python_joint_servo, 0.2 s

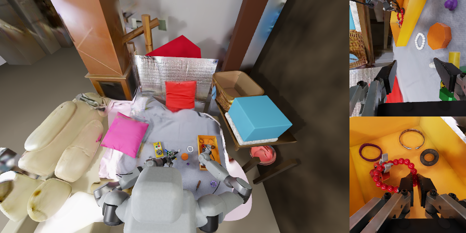R joints -25 40 -37 83 93 -2 52, 602 -393 51, 63 -33 -70, -44 -90 4, 11. L joints 44 -54 26 -99 48 0 14, 482 -61 130, 60 -69 -40, -35 22 -91, 58. Camera -60 -49 1330, 65 2 -76, 5 -100 2
right.servo_j([-0.441, 0.694, -0.651, 1.444, 1.631, -0.038, 0.900])
right.gripper.move(0.011)
left.servo_j([0.766, -0.946, 0.448, -1.722, 0.844, -0.006, 0.238])
left.gripper.move(0.058)

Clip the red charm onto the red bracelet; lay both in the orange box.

right.servo_j([-0.542, 0.642, -0.594, 1.443, 1.633, 0.038, 0.767])
right.gripper.move(0.000)
left.gripper.move(0.060)
